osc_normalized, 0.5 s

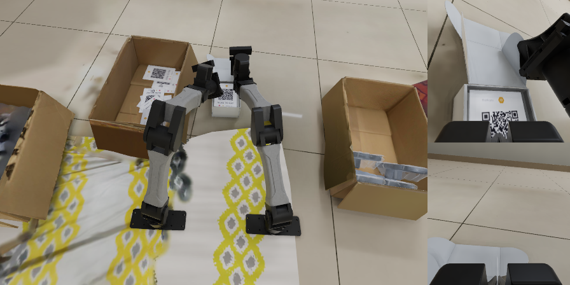R 716 -77 99, 98 3 -20, 4 -100 7, 1. L 549 -6 82, 73 -41 -54, -12 -86 50, 0. Camera -147 22 878, 48 0 -88, 4 -100 2

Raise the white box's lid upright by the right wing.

[0.001, 0.005, -0.003, 0.000, 0.000, 0.000, 1.00, -0.001, 0.003, -0.085, -0.001, -0.004, 0.000, 1.00]
